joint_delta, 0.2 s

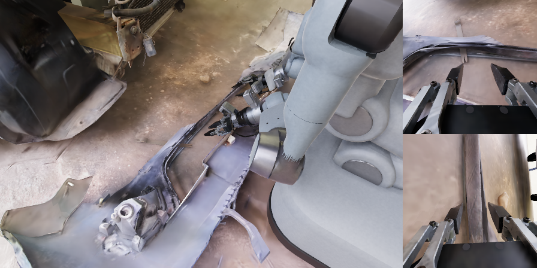R joints -19 52 -107 61 21 6 49, 422 -265 20, 75 35 -56, 60 -3 80, 45. L joints 57 -80 42 -75 -45 -4 -78, 363 53 77, 73 32 -61, 24 -95 -21, 47. Camera -46 689 954, 37 -53 -76, -82 -57 0

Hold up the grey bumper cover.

R500501500500500499501455 L500500500500500500500501
